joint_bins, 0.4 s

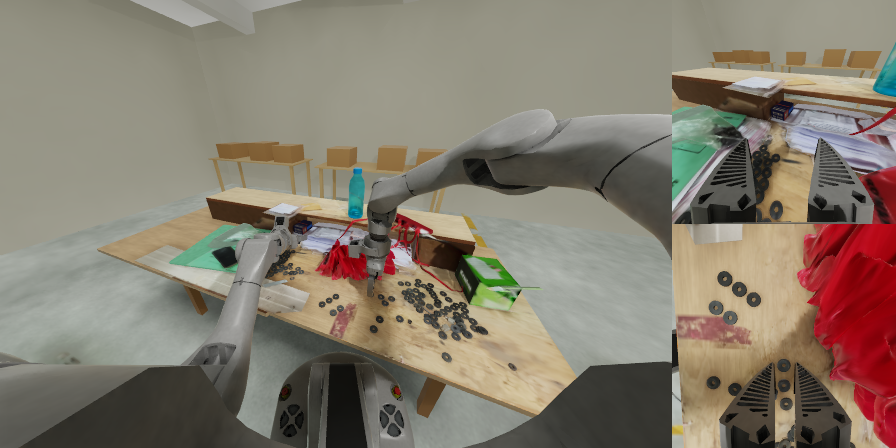R joints 21 -15 -132 -77 79 -52 30, 286 -113 25, 1 0 -100, 94 -34 0, 34. L joints 68 0 1 -101 -1 54 1, 515 223 123, 89 0 -45, 0 -100 0, 119. Base. Camera -238 23 585, 89 0 -46, 0 -100 0

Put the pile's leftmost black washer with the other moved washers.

127 128 128 129 128 129 128 75 128 128 128 128 128 128 128 252 128 128 128
